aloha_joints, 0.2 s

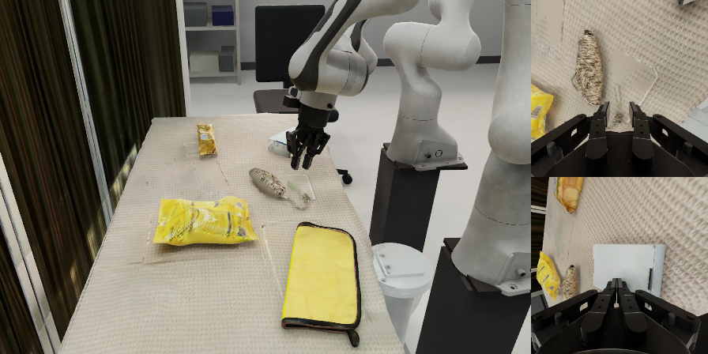R joints 48 -42 -104 -172 -4 174 -53, 326 -340 64, 47 47 -75, -53 -53 -66, 1. L joints -41 11 -4 -141 33 152 -59, 358 -83 79, 22 13 -97, -84 -48 -26, 30. Camera 507 967 641, -4 -87 -50, -100 5 0
[-0.713, 0.194, -0.074, -2.458, 0.579, 2.646, -1.034, 0.35, 0.835, -0.737, -1.809, -3.010, -0.065, 3.038, -0.926, 0.02]

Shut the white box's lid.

[-0.711, 0.159, -0.072, -2.495, 0.581, 2.649, -1.041, 0.35, 0.868, -0.716, -1.834, -3.002, -0.067, 3.039, -0.936, 0.00]
